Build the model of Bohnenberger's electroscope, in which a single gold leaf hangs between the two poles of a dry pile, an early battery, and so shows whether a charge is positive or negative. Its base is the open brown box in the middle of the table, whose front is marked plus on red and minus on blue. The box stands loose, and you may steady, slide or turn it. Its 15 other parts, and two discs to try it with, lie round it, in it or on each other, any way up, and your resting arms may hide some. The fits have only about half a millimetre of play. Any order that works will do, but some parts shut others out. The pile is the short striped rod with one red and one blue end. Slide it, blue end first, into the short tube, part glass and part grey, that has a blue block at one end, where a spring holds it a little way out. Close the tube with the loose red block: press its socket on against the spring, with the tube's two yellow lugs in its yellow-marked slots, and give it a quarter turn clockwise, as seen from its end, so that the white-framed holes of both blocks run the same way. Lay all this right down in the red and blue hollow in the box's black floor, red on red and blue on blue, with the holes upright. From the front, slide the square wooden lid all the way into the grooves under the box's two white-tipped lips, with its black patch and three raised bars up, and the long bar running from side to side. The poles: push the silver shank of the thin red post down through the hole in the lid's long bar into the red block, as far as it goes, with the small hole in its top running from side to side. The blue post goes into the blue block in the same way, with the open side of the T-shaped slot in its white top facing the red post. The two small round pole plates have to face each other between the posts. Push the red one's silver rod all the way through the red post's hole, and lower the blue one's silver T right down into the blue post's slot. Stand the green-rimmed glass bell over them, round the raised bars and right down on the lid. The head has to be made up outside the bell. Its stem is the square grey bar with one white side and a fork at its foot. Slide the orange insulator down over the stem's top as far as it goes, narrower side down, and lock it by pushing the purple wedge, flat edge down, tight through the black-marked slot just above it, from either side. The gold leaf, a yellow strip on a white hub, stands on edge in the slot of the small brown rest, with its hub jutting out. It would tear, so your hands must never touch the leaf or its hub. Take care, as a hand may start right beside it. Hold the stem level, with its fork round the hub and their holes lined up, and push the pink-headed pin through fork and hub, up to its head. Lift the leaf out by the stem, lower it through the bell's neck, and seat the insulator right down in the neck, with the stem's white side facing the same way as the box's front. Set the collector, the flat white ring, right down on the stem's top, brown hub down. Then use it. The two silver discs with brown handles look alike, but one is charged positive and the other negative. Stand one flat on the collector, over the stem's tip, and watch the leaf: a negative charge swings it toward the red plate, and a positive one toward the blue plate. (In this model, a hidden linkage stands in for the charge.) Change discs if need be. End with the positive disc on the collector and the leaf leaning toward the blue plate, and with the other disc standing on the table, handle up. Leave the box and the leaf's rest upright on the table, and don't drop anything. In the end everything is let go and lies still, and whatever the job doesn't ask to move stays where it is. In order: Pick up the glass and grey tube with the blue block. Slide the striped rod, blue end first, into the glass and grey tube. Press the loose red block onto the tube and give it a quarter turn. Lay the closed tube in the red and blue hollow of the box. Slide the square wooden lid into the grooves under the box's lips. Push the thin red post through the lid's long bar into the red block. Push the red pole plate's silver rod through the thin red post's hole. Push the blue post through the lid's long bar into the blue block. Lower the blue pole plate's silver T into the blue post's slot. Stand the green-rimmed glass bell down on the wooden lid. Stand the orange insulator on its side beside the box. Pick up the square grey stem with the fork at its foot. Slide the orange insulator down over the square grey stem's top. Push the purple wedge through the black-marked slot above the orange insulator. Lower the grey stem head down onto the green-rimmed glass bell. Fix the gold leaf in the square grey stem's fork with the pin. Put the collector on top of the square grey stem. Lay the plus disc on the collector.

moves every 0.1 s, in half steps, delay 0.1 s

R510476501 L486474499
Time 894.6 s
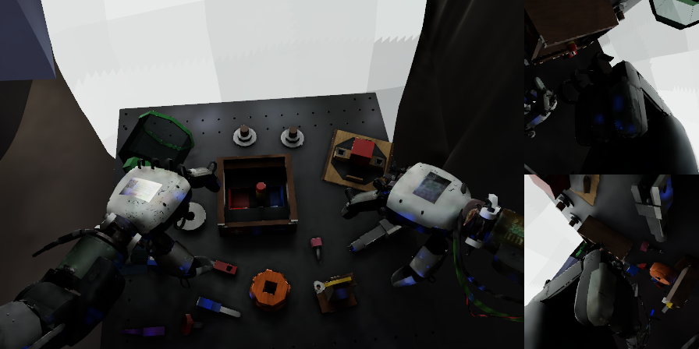C560 R539654312427558463556520420096 L477649317581558507506479598095

R520454501 L472450498
R524436526508508495500 L448440494500504504500
R523432548515518489500 L431444487497506508500
R516442553511524485488 L419464482495508512489
R512456553507526482488 L419478480493510514489
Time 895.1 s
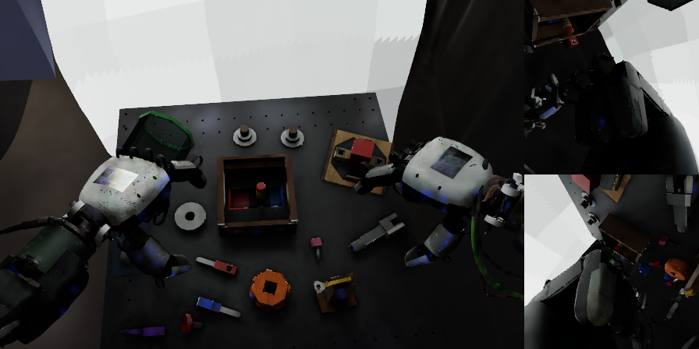C560 R543643318427563472551522417095 L470639313582558499513482598094

R525468542499522480485 L417486480493512516484
R534476529491518481490 L419486480493514516489
R543480517488510479491 L417484480495514516485
R546482507486504479495 L417482478495514514489
R524486498486500493500 L441486488497508508493
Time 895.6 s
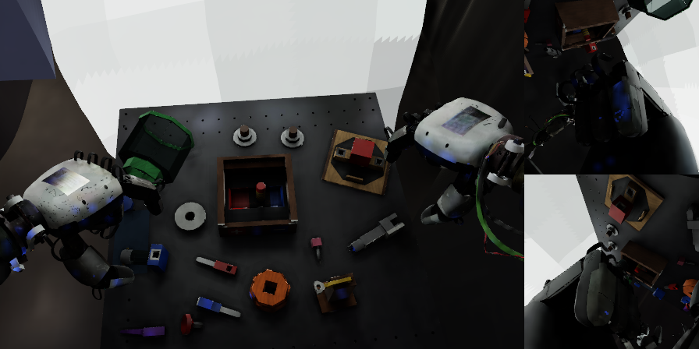C560 R551636327438576481541512410079 L455636305574564482529493595073

R517486485486496499490 L441486488497510510491
R526488476486490495490 L436486475491516509492
R526486474484490495493 L430484475493516512494
R533488466486488497491 L425480478495514512500
R535490456488482497492 L428482475493516512500
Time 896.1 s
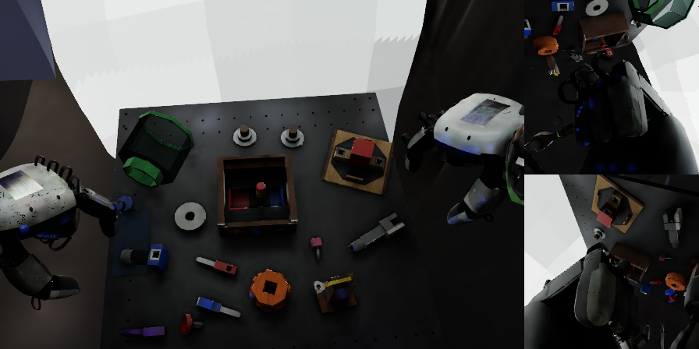C560 R558632321444576467549498413067 L439633297564569467543504590062

R537492455486484501494 L434484477493516510500
R530494470490490501500 L453486486496510506500
R524496474494492502500 L476492498
R522498472496490502500 L492496503
R520498471496490502500
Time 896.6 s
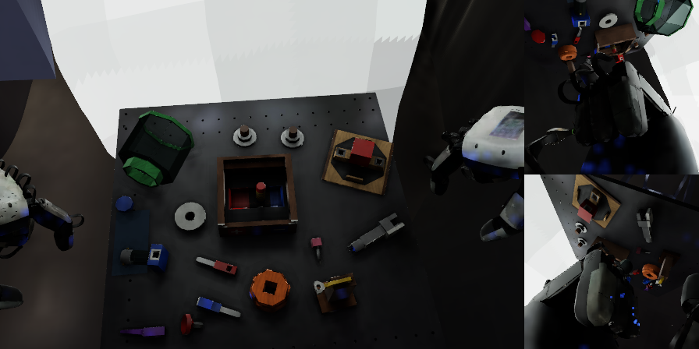C560 R564631314447573456557493418063 L429630294558571460549509587062

R518498477496494500500
R515500483498494500500
R511500485500494500500
R511500485498496502500
R511500487498496500500
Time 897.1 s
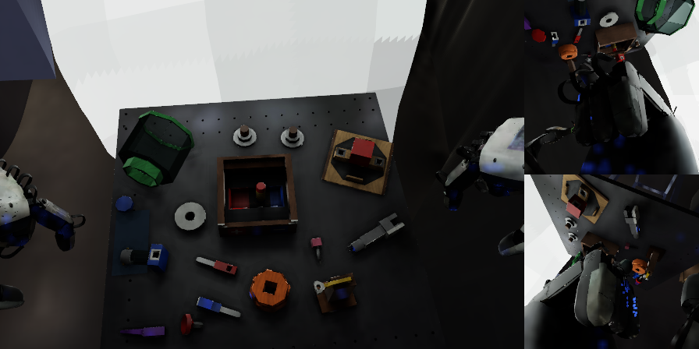C560 R567630309448571452562492422063 L430630294558571460549509587062

R509500487498494500500
R507500490
R504500494
hold
hold
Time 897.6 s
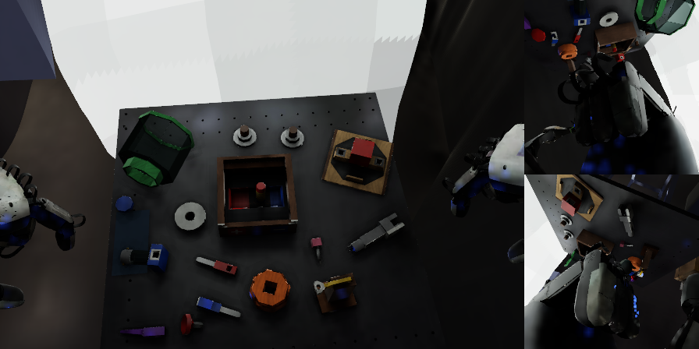C560 R569630307449570450564492423063 L430630294558571460549509587062

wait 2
L508488495500506498500
L515476489500512496500
L514468497506510496500
L510468503506506496500
L499472512508498501500
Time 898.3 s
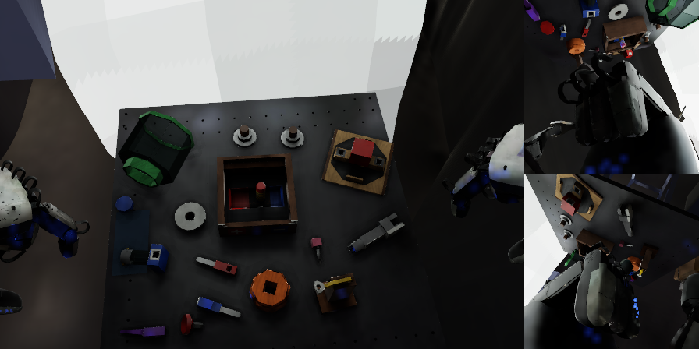C560 R569630307449570450564492423063 L431627291556569454554512583062

L497476518510492501500
L498496526517486511500
L500518528520482522500
L497538514516482531500
L494550498509482535500
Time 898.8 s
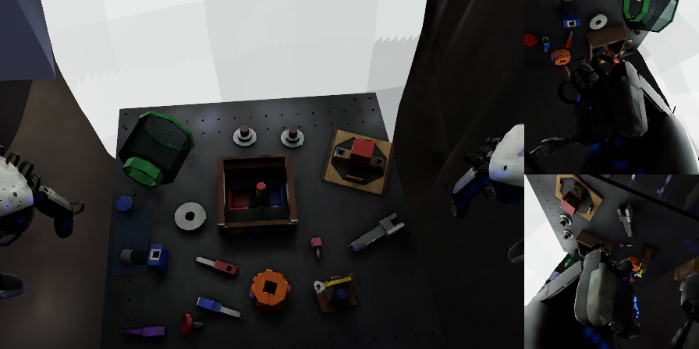C560 R569630307449570450564492423063 L430627297552579468544508589062

L493556489509484537500
L493558487507482537500
L503558492505482534500
L514554503508482533500
L541544519510486523494
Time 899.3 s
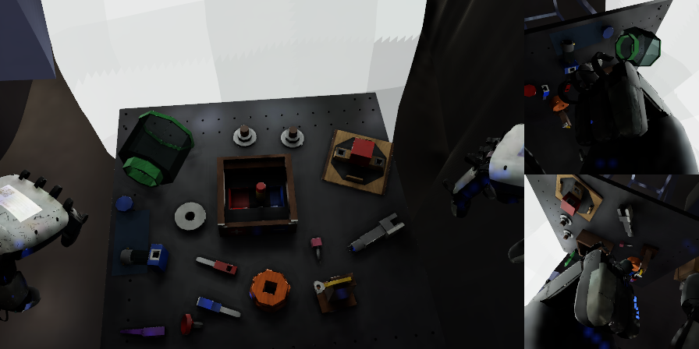C560 R569630307449570450564492423063 L428641298527595484525509596062

L560538530513490515494
L560528529512494507495
L564522529510496505500
L568518531510494507500
L576516534508492505500
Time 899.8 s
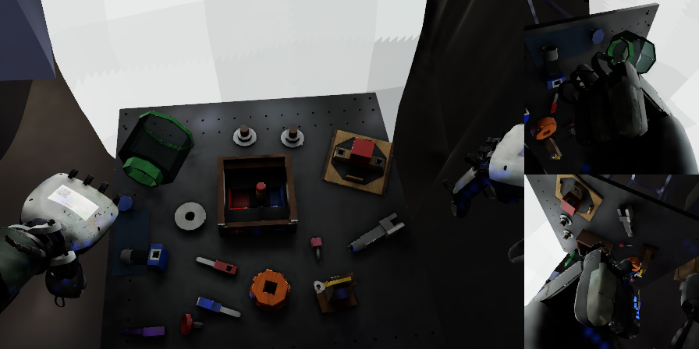C560 R569630307449570450564492423063 L438646305518598495517501598057

L585518520504492500500
L577518510502494504500
L564516503500496506500
L552512502500498504500
L534516503
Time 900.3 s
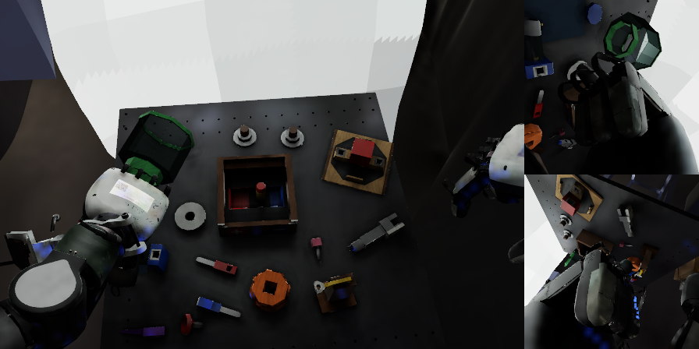C560 R569630307449570450564492423063 L452650309513599499510499600057

L518518499
L506520498
L502520498
L500518500
L500516498
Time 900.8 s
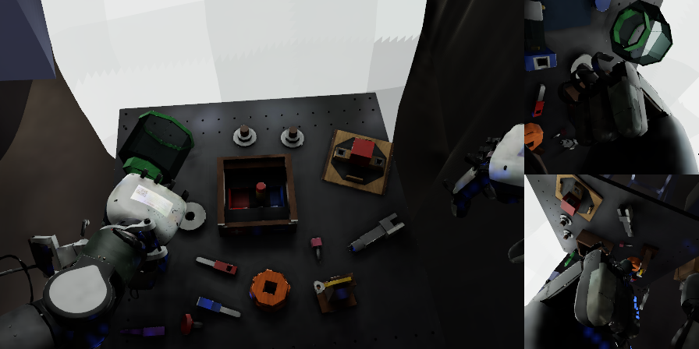C560 R569630307449570450564492423063 L456653309514599499510499599057

L500516498500500504500
L500512500
L502506500
hold
hold
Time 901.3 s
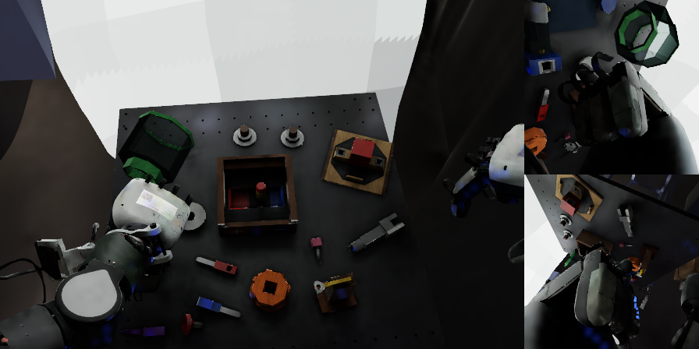C560 R569630307449570450564492423063 L457656309513599499510500599057

hold
L496516500
L496530500
L494526498
L496524498
L498522500
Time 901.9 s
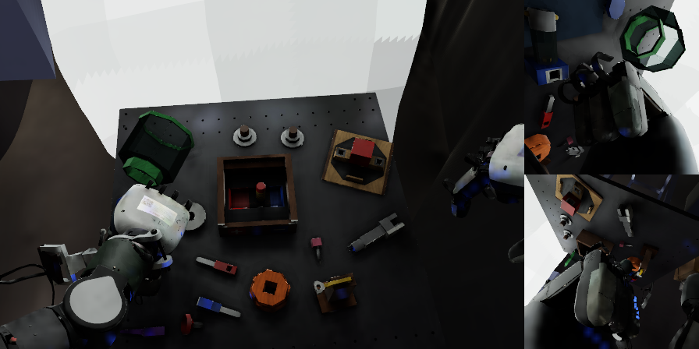C560 R569630307449570450564492423063 L456660309513599499510499599057

L498520500
L500518498
L500516500
L500516500
L500516500
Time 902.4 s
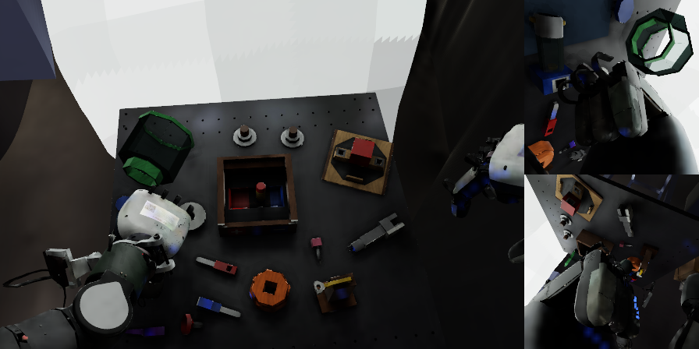C560 R569630307449570450564492423063 L456664309513599499510499599057

L500512500498498500483
L502510500498498500483
L502504500500500500484
L500502500500500500492
hold
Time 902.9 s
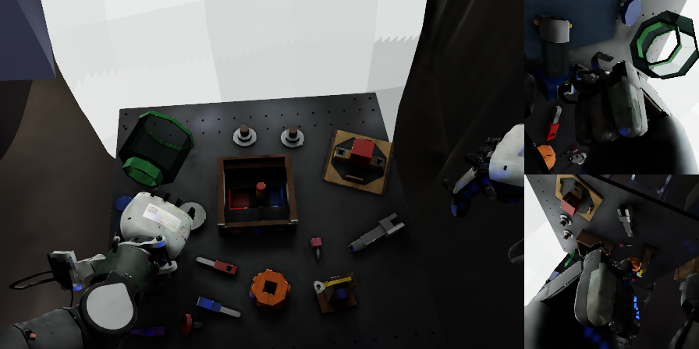C560 R569630307449570450564492423063 L456666309513599499510500600038

hold
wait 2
L500500500500500500494
L500500500500500500494
hold
hold
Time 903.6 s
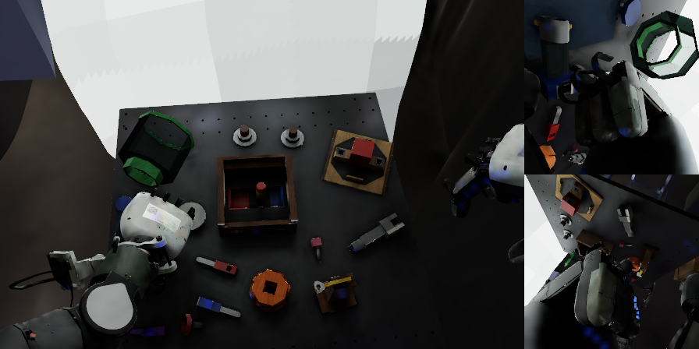C560 R569630307449570450564492423063 L456666309513599499510500600033

hold
hold
L500500500500500500494
L500500500500500500494
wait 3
L500500500500500500471
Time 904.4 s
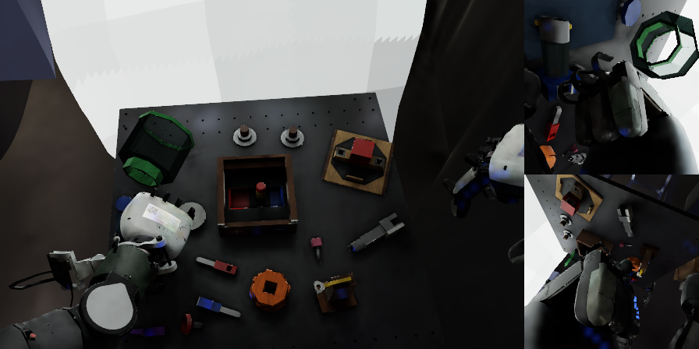C560 R569630307449570450564492423063 L456666309513599499510500600032

hold
hold
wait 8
R498482500 L502472504504504504490
R498462502 L503444508505508508490
R467468516502498504494 L511446515509514511490
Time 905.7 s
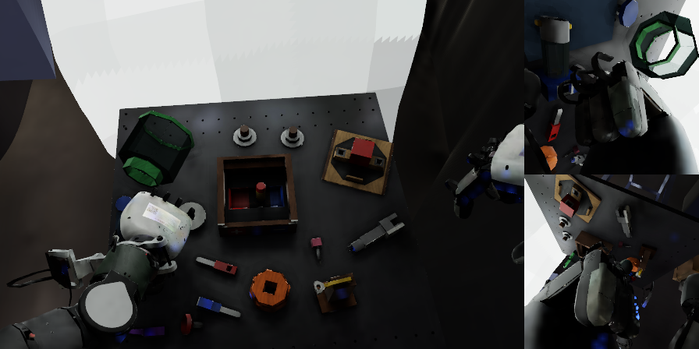C560 R570628306450570450563490423063 L455664309509600499511500599032

R438484527504496506494 L512462521511516515490
R438496524 L511480517509516515490
R436506523500496502493 L513488513507514513490
R430514525500496502494 L515490511509516515490
R426520527500496502500 L515490511509516515490
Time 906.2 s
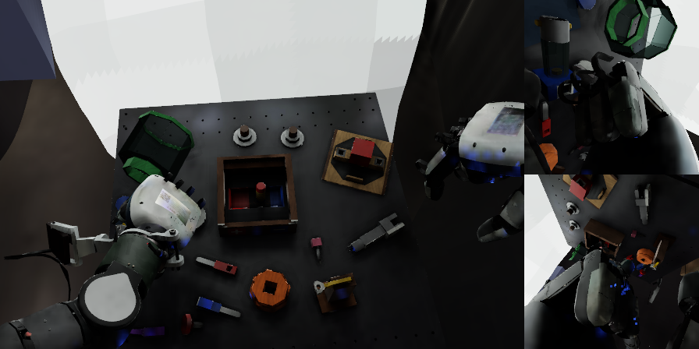C560 R556626312448569450565493424054 L457656314495600507526495597032

R446514520 L512494507505512510490
R446514520500496502493 L512494503505510508490
R440518526500496504493 L512492503507514513490
R430520529500496504495 L512492501509516517490
R445514518 L510496499505510510490
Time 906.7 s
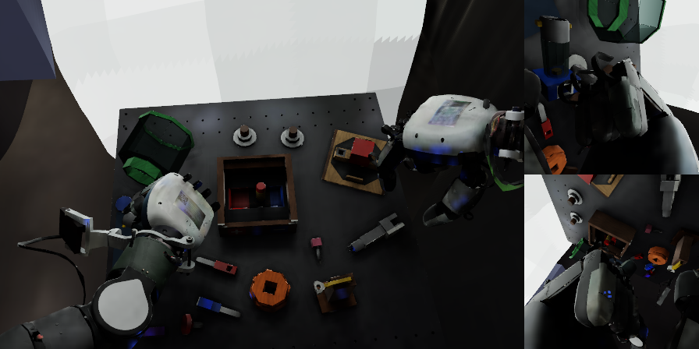C560 R544630317448568449566495425049 L459654316485598514536492593032

R445514518500498502493 L510496497505510510490
R438518524500498502493 L510492497507514515490
R430520529500498502495 L512492495509516517490
R443514518 L510496495505512510490
R444514520500496502494 L511496493505512510490
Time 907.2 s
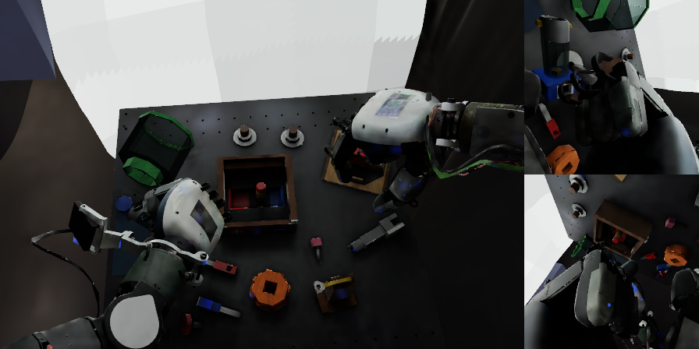C560 R530633323447567448568496426043 L461653315476595522547492588032

R438518525500496504494 L511492493507514515490
R430520531500498504495 L513492489509516517490
R443514516 L511496491505510510490
R443516516500496502500 L509496491505510510490
R438518524500498504500 L511492491507514515490
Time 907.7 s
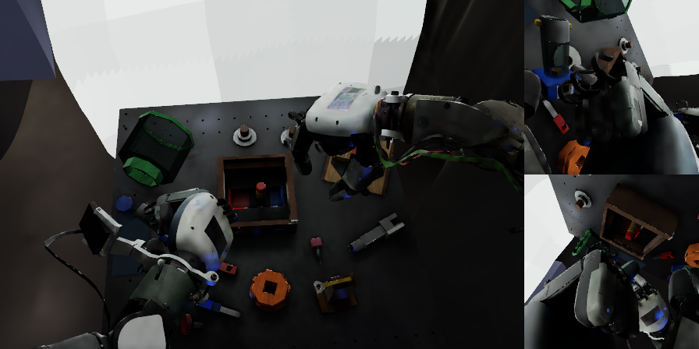C560 R517637328447566447569498428038 L463651314468590530557493582032

R430522531 L513492487509516517490
R443514518500498502500 L509496489505510510490
R443516516500496502500 L509496487505512512490
R436522521500496504500 L511490487509516519490
R442522524 L513492485509516517490
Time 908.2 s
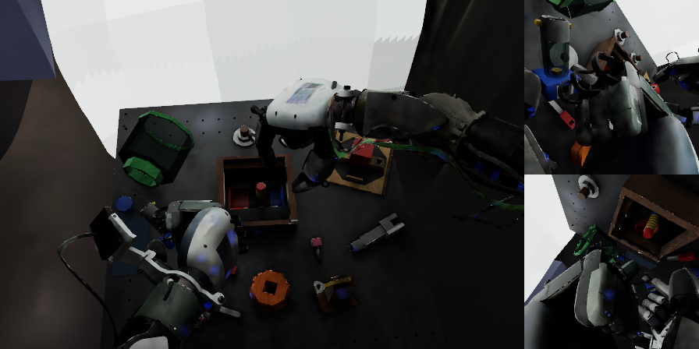C560 R504640334446565446570499429038 L465649312460583540567496575032

R457536511 L515492481509518517490
R476552504 L516490477512522523490
R490540499 L518488471512526527490
R498518500 L518490467512524527490
L519490461512524525490
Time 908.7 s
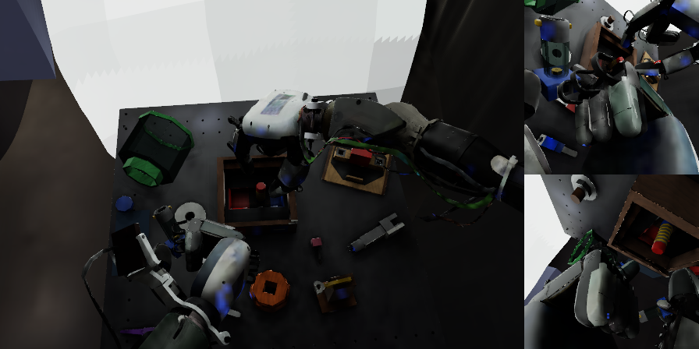C560 R497649335447564445571499430038 L469646307454569556580504561032

L517490459512524525490
L518490451510524525490
L518490447510524525490
L516490445510522525490
L514492449508518521490
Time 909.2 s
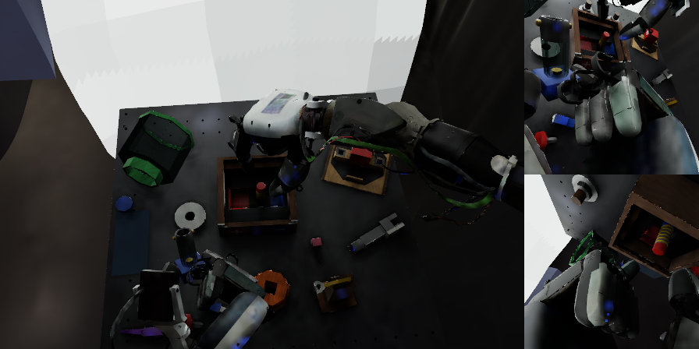C560 R497649336446564445571499429038 L474643296454548575589519542032

L511494457507514515490
L508496475503508508490
L506498478504506506490
L508494479504508506490
L508496477504508506490
